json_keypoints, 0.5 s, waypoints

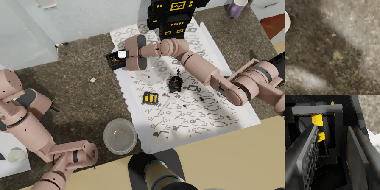R 674 61 49, 45 51 -73, 89 -19 41, 21. L 424 407 122, 0 -2 -100, 66 -75 1, 82. Camera 214 64 833, 29 -7 -96, -25 -97 0
{"right": {"points": [619.6, -0.3, 137.0, 655.2, 65.0, 40.6, 692.0, 57.1, 57.8]}, "left": {"points": [424.4, 409.0, 241.9, 458.1, 369.1, 122.5, 390.7, 445.0, 121.3]}}

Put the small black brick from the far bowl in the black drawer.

{"right": {"points": [619.9, 1.5, 162.1, 655.8, 66.4, 65.6, 691.7, 58.6, 82.2]}, "left": {"points": [424.4, 408.9, 241.7, 458.0, 369.0, 122.3, 390.6, 445.0, 121.2]}}
